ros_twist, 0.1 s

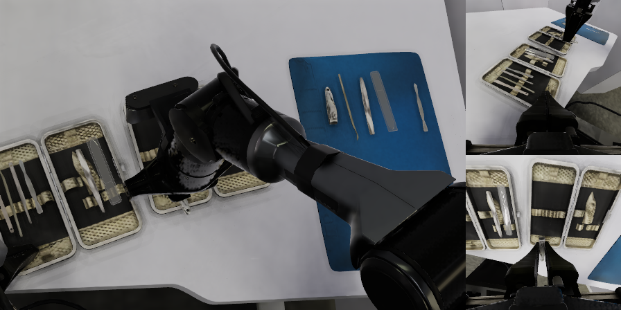R 248 -145 49, 1 0 -100, 36 -93 0, 10. L 172 29 18, 49 -63 -60, -73 -68 11, 0. Camera 2 -13 851, 32 -23 -92, -6 -97 22

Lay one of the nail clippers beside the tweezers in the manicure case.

right_twist: {linear: {x: -0.027, y: 0.141, z: -0.005}, angular: {x: -0.02, y: 0.01, z: 0.03}}
right_gripper: {position: 0.000}
left_twist: {linear: {x: 0.000, y: 0.000, z: 0.000}, angular: {x: 0.00, y: 0.03, z: -0.02}}
left_gripper: {position: 0.000}
